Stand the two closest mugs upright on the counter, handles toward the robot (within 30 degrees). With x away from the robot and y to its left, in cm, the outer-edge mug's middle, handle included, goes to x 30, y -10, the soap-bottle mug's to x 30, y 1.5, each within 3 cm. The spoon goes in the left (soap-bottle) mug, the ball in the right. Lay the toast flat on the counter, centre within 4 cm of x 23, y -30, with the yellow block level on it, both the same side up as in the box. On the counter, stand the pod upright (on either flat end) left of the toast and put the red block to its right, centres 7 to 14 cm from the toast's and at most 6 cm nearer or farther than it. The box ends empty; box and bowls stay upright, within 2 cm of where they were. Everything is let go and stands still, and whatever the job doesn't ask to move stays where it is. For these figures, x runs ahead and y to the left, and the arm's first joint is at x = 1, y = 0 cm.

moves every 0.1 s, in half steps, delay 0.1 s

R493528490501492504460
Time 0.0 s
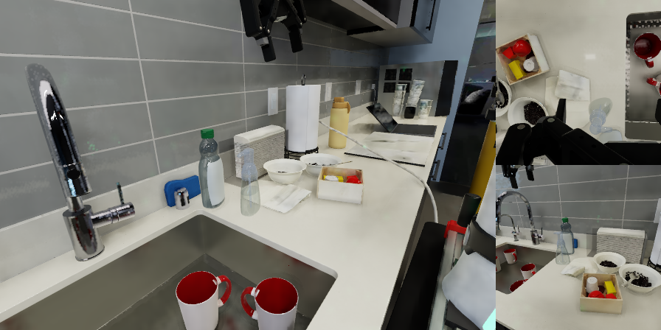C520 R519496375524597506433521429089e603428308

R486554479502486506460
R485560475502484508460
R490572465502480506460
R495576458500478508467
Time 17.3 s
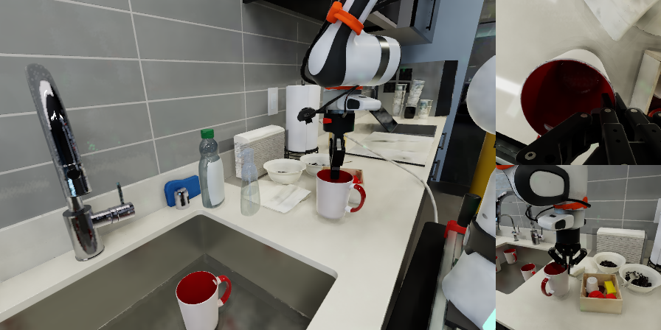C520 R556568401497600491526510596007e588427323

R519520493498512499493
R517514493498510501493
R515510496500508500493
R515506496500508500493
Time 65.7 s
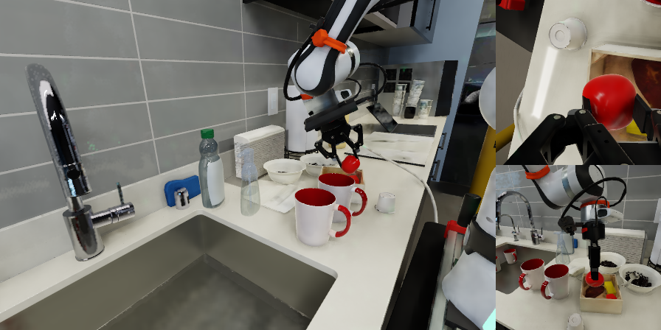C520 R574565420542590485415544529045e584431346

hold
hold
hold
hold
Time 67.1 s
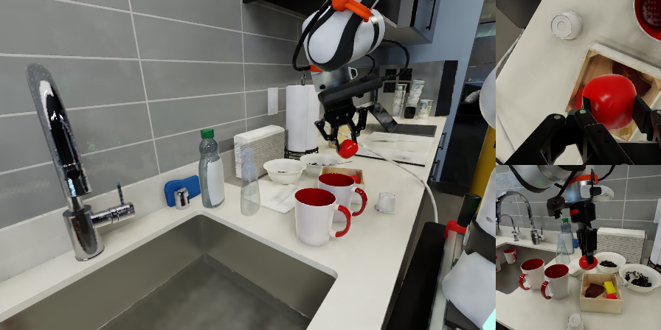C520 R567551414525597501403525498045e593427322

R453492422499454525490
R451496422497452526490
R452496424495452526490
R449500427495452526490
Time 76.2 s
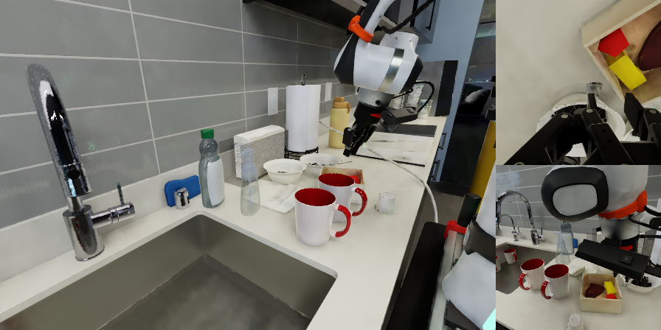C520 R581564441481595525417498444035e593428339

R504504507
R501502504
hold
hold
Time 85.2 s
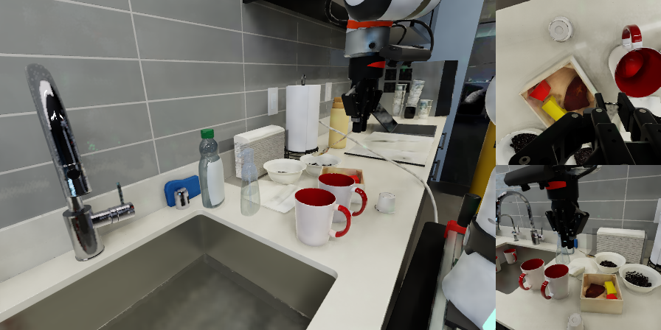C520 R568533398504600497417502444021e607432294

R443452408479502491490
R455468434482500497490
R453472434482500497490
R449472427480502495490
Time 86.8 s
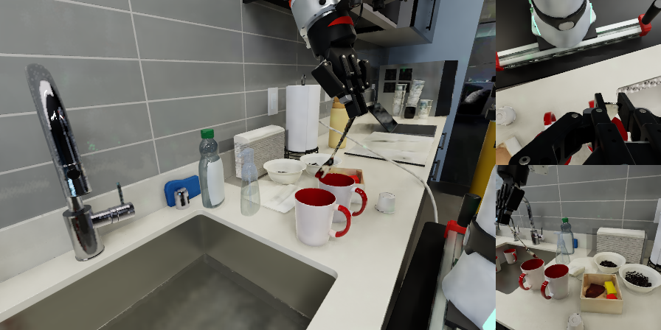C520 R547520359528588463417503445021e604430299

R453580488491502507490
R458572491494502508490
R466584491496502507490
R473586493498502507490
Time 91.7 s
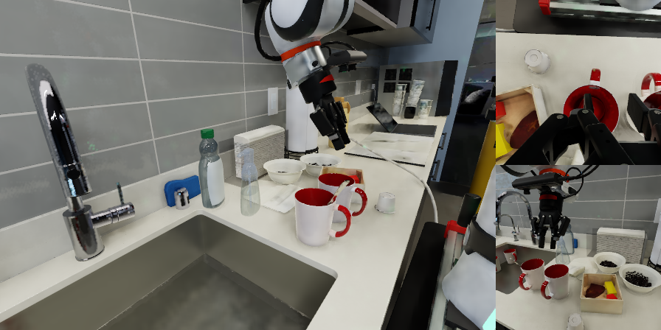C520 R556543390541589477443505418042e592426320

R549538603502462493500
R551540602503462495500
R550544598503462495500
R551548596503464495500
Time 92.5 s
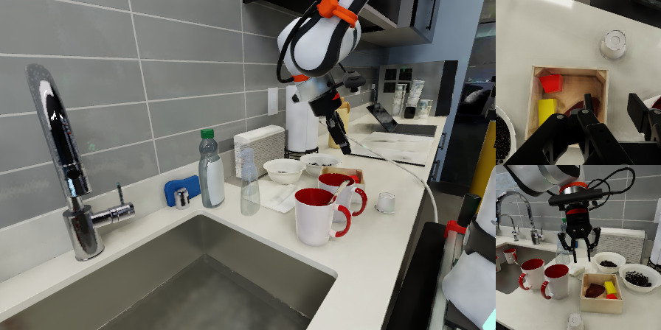C520 R569554416546589498473511404042e588427332

R550564582503464495500
R546568575503468495500
R538570564501472498500
R531562552499476498500
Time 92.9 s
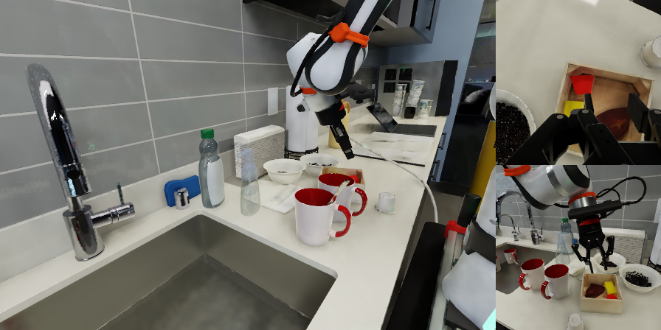C520 R575561426547588507488514402042e586428338

R522558535497482497500
R517552524497488497500
R511548518499492496500
R511542516499494496500
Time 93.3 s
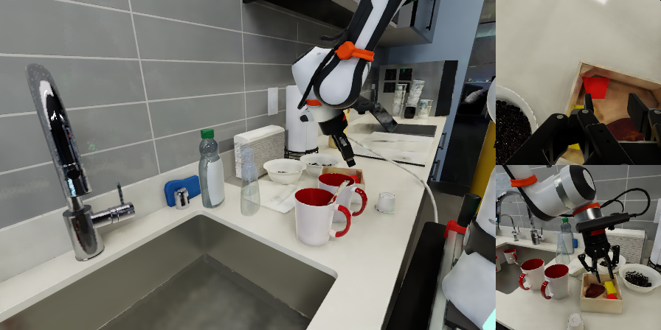C520 R577568429546588509493513401042e585430344

R511538516
R511534516
R509532518
R509532518
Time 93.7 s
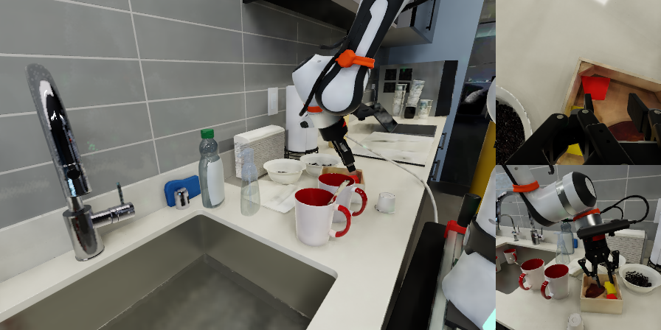C520 R578572429547588509495513401042e584431347

R509532518
R507526519
R507520519
R507516519
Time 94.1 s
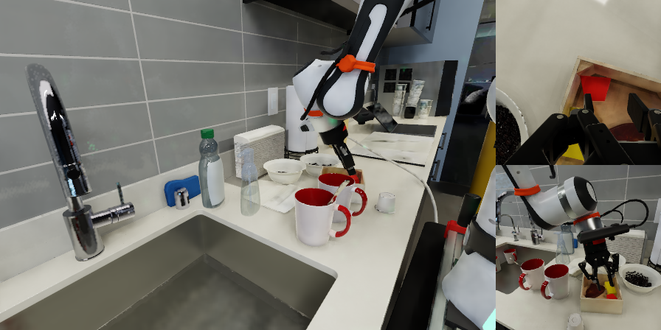C520 R578574429547588509495512401042e583432348

R507512519
R507512517
R504512513
R503510510
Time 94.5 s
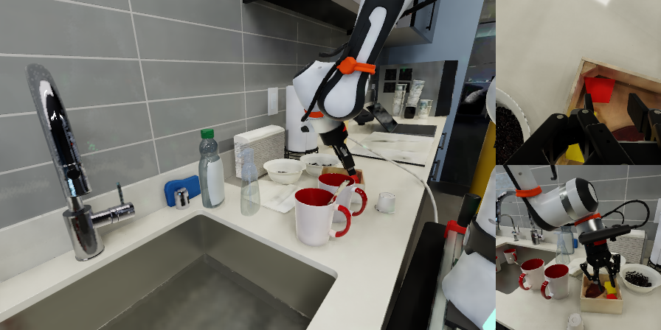C520 R579575430547588510495513401042e583432350

R499506504
R496502501
R496498499
R497496497
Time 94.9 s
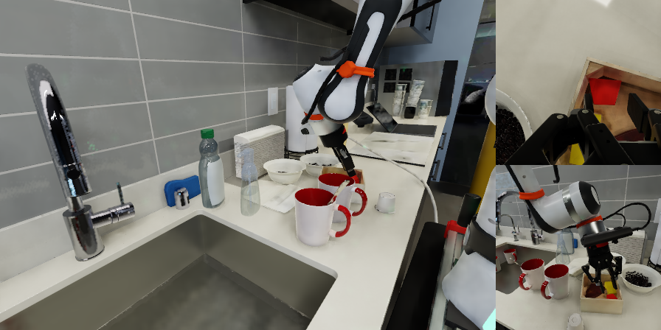C520 R579576431548587510495513401042e582433351

R499496496
R501496498
R501496498
R501496498
R501496498
R501496498
R501496498
R501496498
R501496498
R501496498
R501498496
R503498495
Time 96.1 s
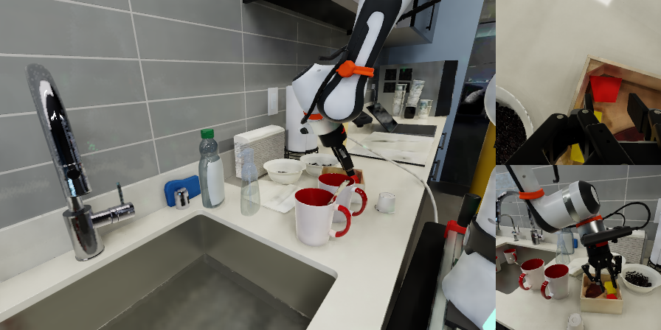C520 R579576432547587510495514401042e582433351

R503500495
R503500495
R503514495
R505524495500498500500
R503526497
R502530506
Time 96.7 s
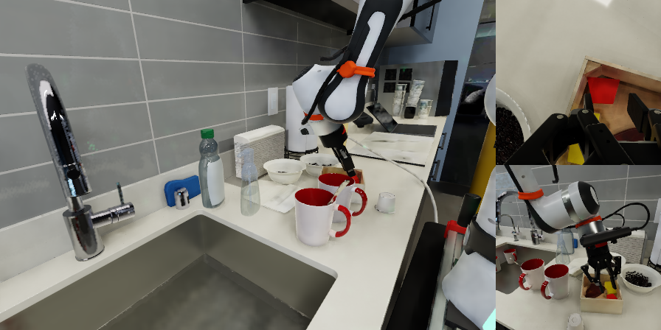C520 R580577430548587510496514401042e582433352

R499534513
R498534515
R498532515
R497528518
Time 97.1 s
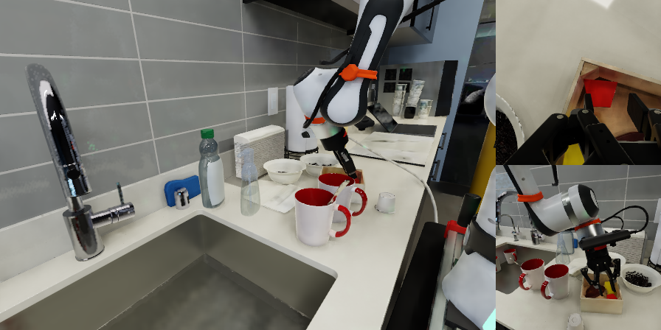C520 R580579430549587510496513401042e582433353

R495530518
R495532518
R495532518
R498528515
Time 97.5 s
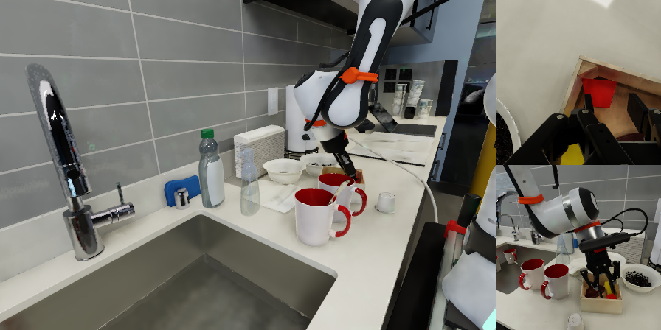C520 R580581429548587510496513401042e581434354

R500524515501500502500
R500520515
R500520515
R500520515
R500520515
R500520515
R499520513
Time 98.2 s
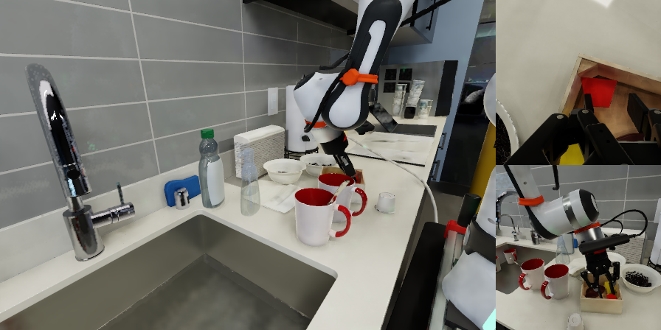C520 R580581430548587510496514401042e581435355

R501518510
R500518506
R498512507
R495502505
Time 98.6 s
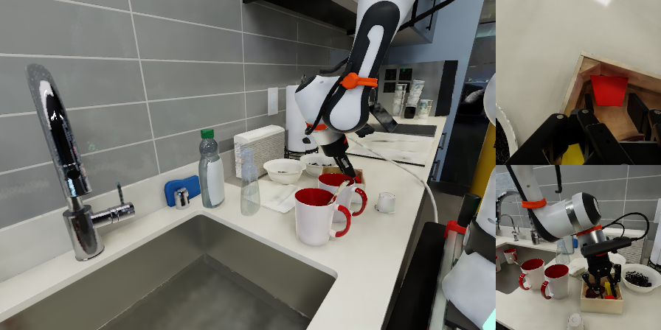C520 R581584430548587509496513401042e580436357

R493494506
R494490502
R496490499
R499492496
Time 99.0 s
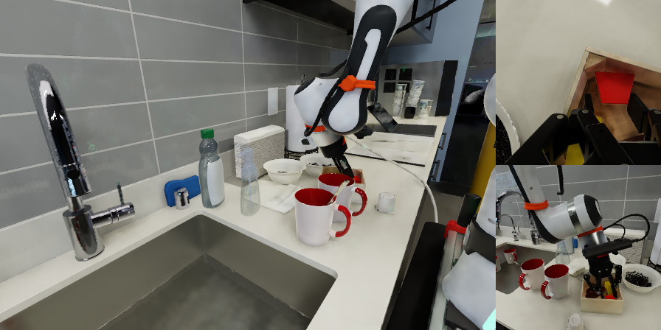C520 R580585432548587510496513401042e580436358

R501492496
R503492495
R503492495
R505494495
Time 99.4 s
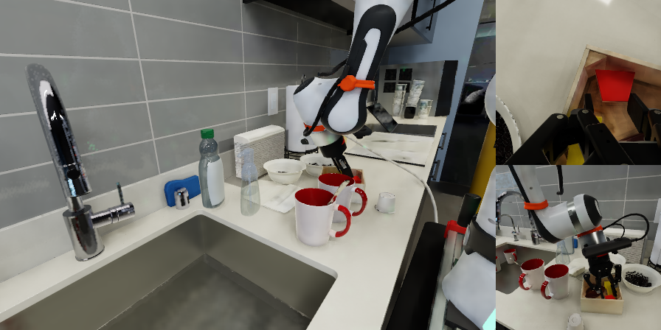C520 R579584432547587510496514401042e580436358

R505496495
R504498493
R504498493
R503498495
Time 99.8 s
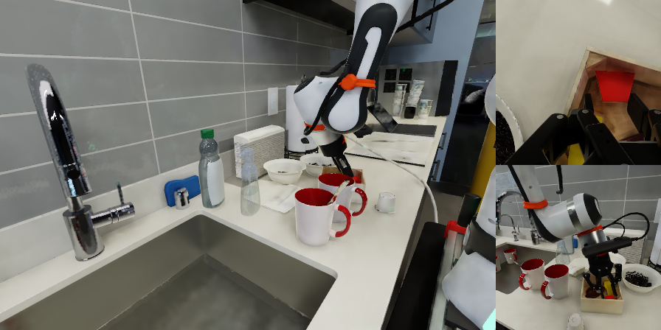C520 R580584432547587510496514401042e580436357

R503498495
R501498498
hold
hold
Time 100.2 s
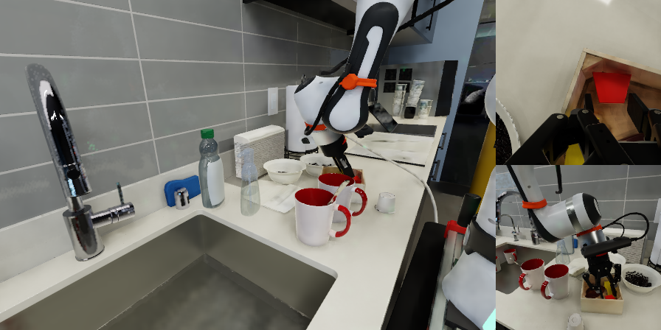C520 R580584431548587510496514401042e580436357

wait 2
R498500501499500498460
R498500499499500498460
R496482493499500498463
R494466487499502496472
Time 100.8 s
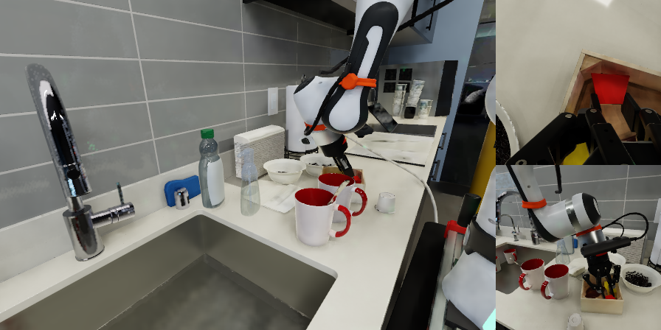C520 R580583431549587510496513401029e580435356

R492436488499502498472
R490414488498502501472
R485408490497500505490
R483410492498498507490
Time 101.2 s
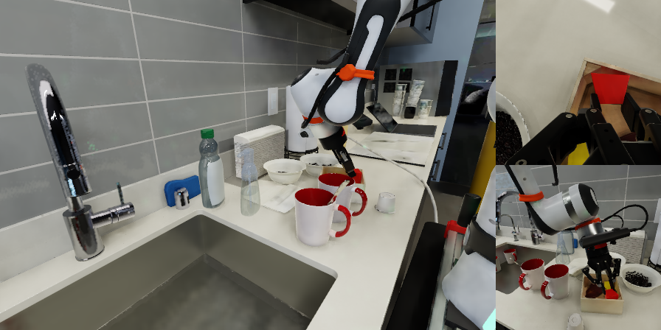C520 R580574431551586510496515401029e582433350

R487438489498498507490
R490468486497498505490
R494492485495500504490
R494504485495500504490
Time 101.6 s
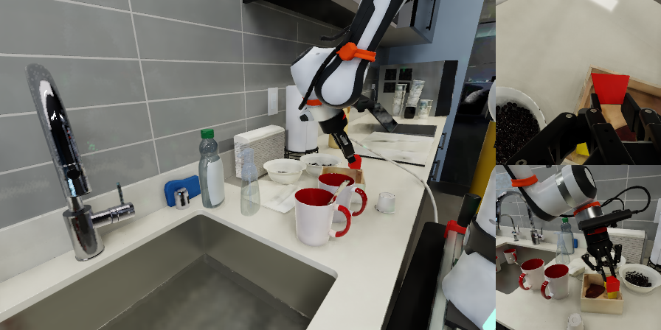C520 R579565431549586512496516401029e585430343

R493508490495500504490
R492506492495500504490
R493504496
R496502499
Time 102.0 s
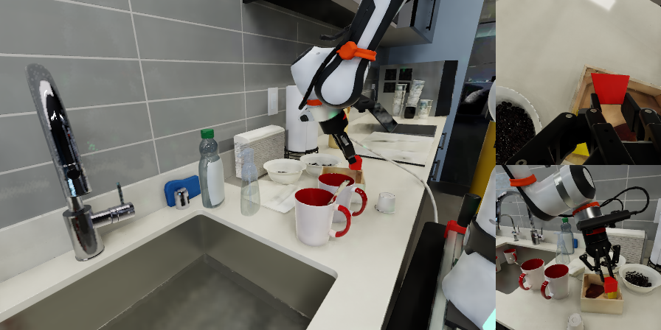C520 R578566429548587511496514401029e585430343

hold
hold
R503500503
R501500504
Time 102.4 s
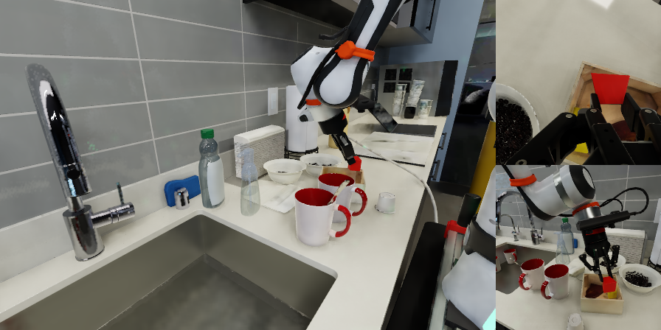C520 R578566429548587510496513401029e585430343

R501500504
hold
hold
hold
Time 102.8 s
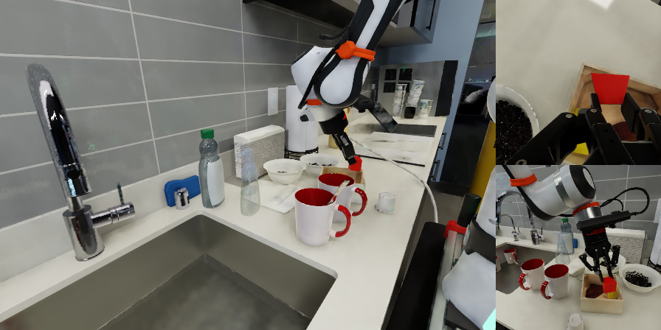C520 R578566429548587510496514401029e585430343

R499500502
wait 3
R510494506500512500490
R523486508500522500490
R539490512500538500490
R549496513499548498490
R556508516499554498490
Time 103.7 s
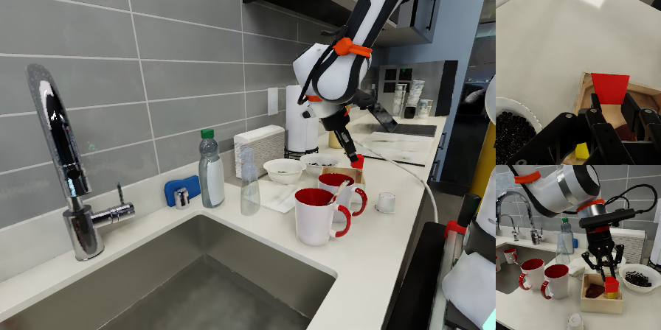C520 R582563430548588503483513402029e586430344

R557518518501558498490
R557524519501558496490
R559526519501560496490
R559526519501560496490
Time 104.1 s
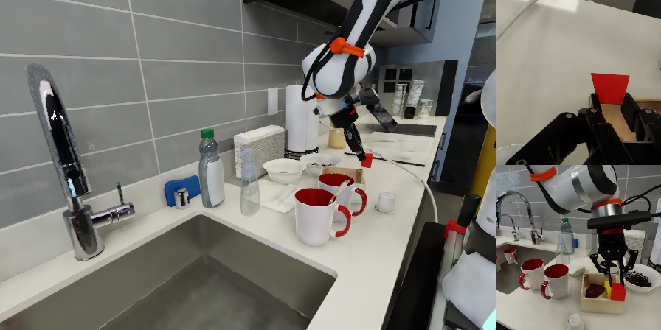C520 R590565432546588490458512410029e586432349

R559524519500560494490
R559524519500560494490
R559522517500560494490
R559522517500562494490
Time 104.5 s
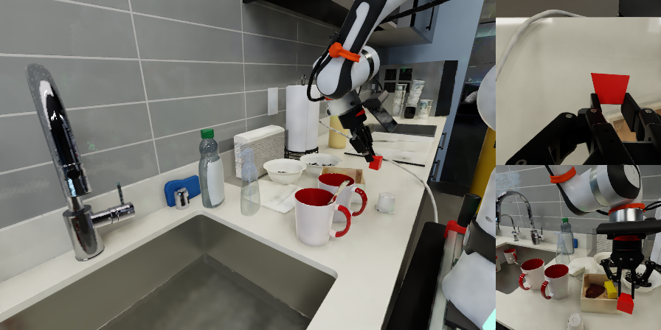C520 R598567434541588478435512425029e586434356

R561522516500562494490
R563522518498560492490
R563522518498560492490
R563522516498560492490
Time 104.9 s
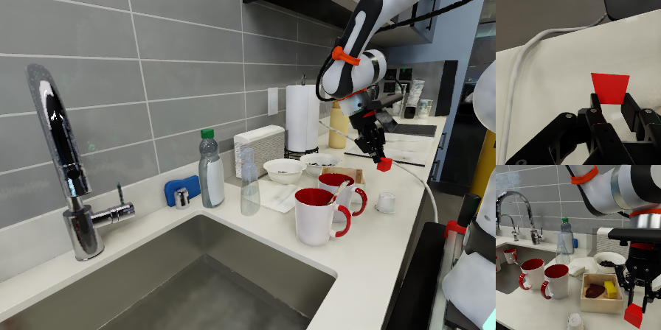C520 R607570436533588467416511446029e587438363

R563524516498560492490
R564532513498560492490
R562540514498558492490
R548536509497546490490
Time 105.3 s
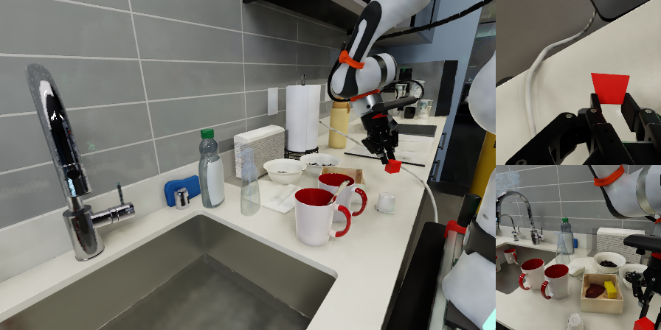C520 R615573438522589459405510471029e590442369

R533540507497532490490
R518540505495520491490
R509540504497516490490
R509536502498512492490
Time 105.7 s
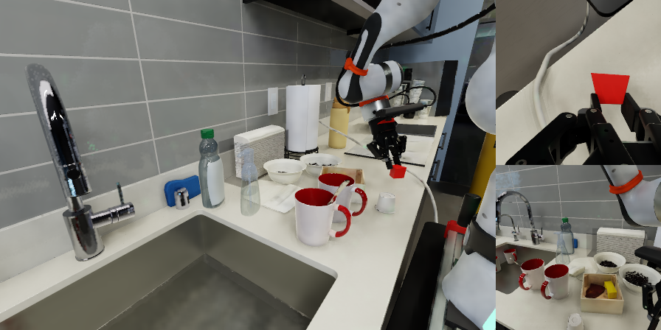C520 R619578438518588456402510481029e591445374

R511532503498512492490
R514530505500510492490
R514530506500510492490
R514530505502510491490
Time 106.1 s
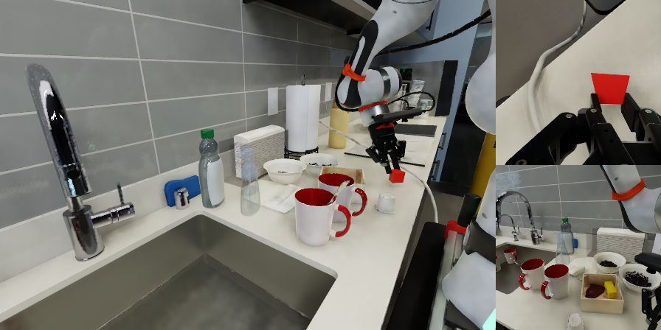C520 R619581438517587454402511483029e590448377

R514530506502510493490
R514524506502508493490
R514518506502508493490
R512514507502506493490
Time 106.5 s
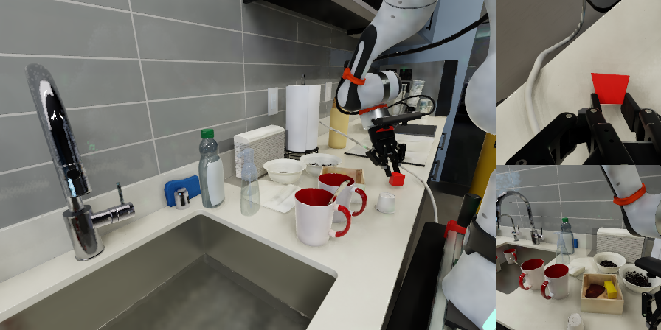C520 R619584438517587454402511485029e590449378

R512512505502506493490
R510510506502506493490
R510510506502506493490
R509510504502506493490
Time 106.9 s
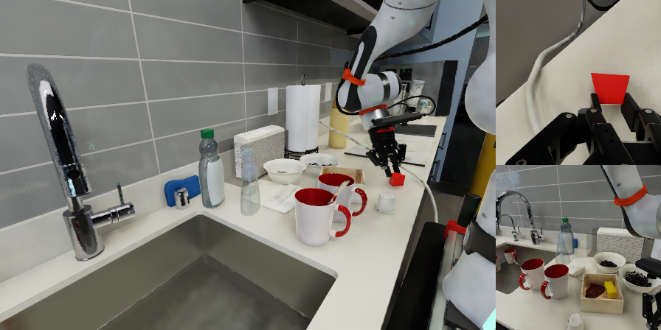C520 R620584438517587454402511486029e591449378

R509508502503504495490
R504504501
hold
hold
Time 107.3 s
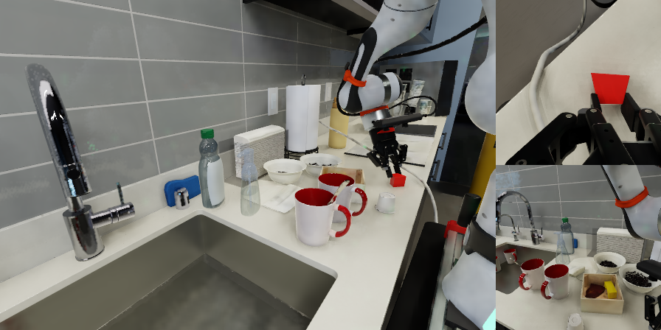C520 R621585439517587454402513488029e590450379

hold
hold
hold
hold
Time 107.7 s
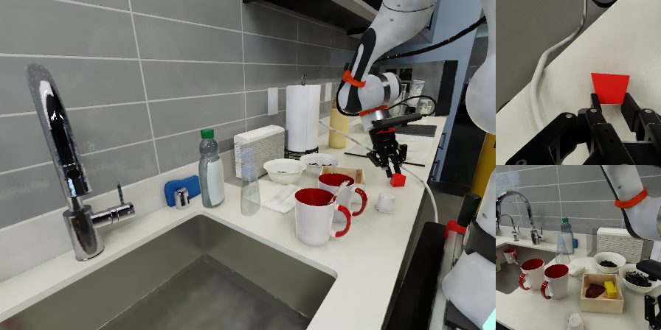C520 R621585439518587454402514488029e590450379

hold
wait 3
R499502498500498500520
R499500496498498501520
R497468490498500499520
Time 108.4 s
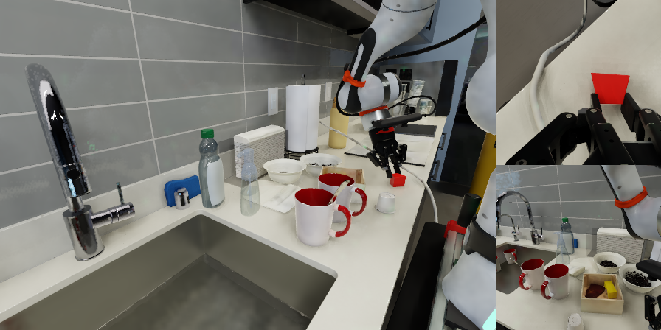C520 R621585439518587455402514488036e590450379

R494434485496502499512
R466424489505508503500
R439418490512514505500
R424424488517516508500
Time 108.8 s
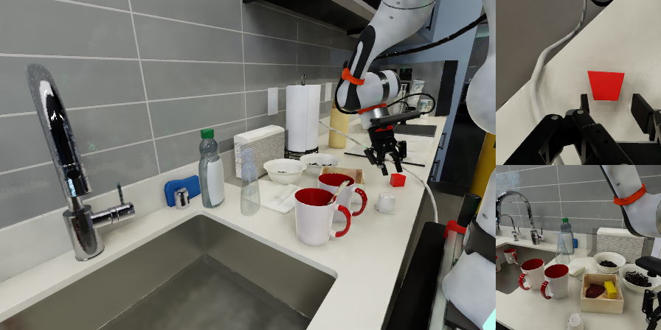C520 R618581441517589457402515490049e589448376

R407440480517518510500
R400454476519520509500
R399466474520522511500
R397470473522522511500
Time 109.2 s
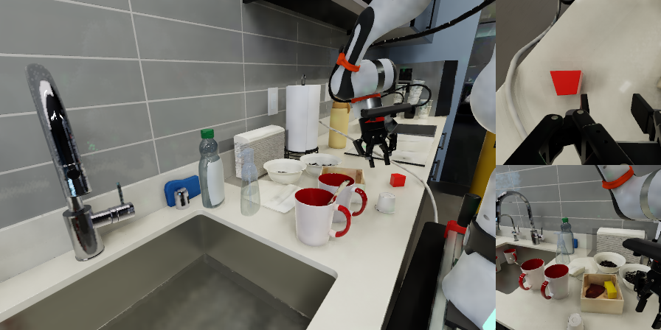C520 R605576440511593465401512500049e587442369

R397470473522522511500
R399468472521522509500
R397466473521520509500
R395466473521520509500
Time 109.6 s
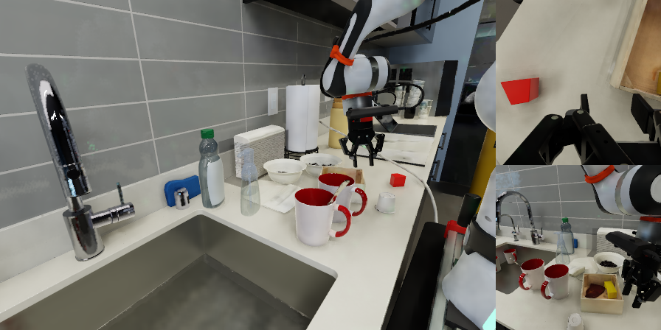C520 R590575439506596474401509512049e586438363

R397466474521520509500
R399466474523520508500
R399466474523520508500
R403468473521520509500
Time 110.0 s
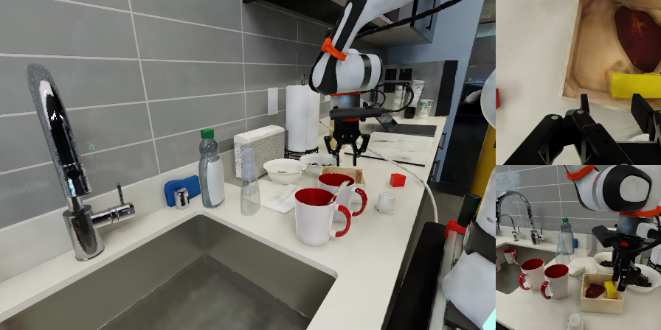C520 R575573438502599486403505522049e584435356

R402476475521520507500
R409484478521518507500
R418490481518516505500
R441492481514512505500
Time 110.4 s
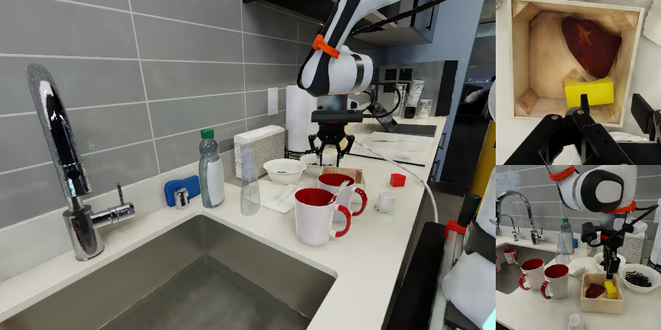C520 R561573437499600497405500531049e583433352

R467502484507508502500
R488508487
R497514488
R500518492
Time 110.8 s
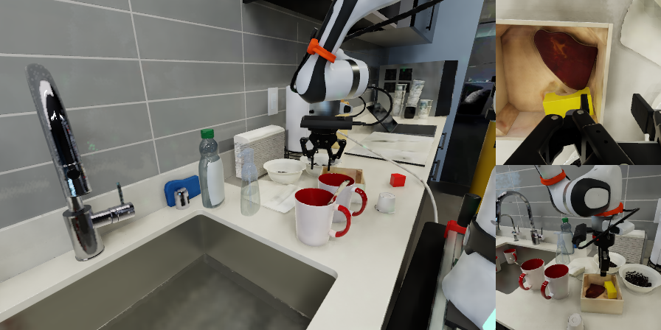C520 R557575435498600501406498535049e581433352

R498518494
R495516495
R493514496
R492514494
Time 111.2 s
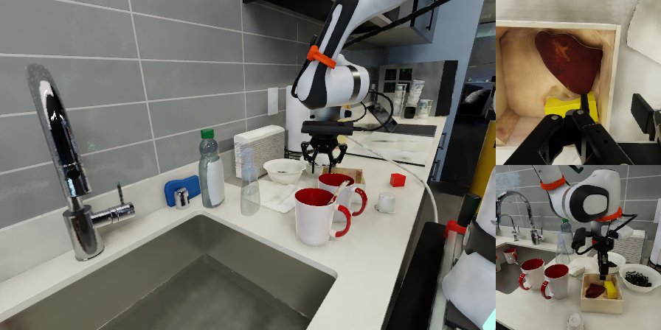C520 R557579435499600501406499535049e580434353

R490512494
R492506494
R493500496
R493496496
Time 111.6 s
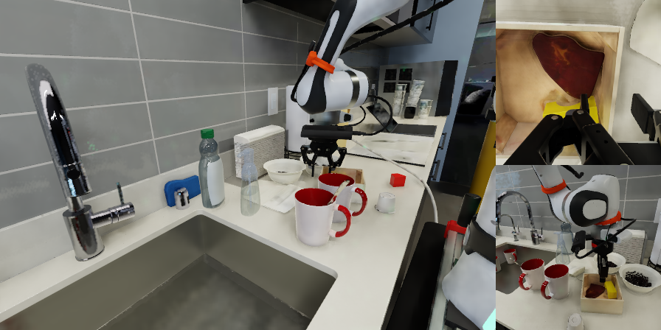C520 R557581435499600501406499535049e580435355

R493492496
R493492496
R493492496
R493492498
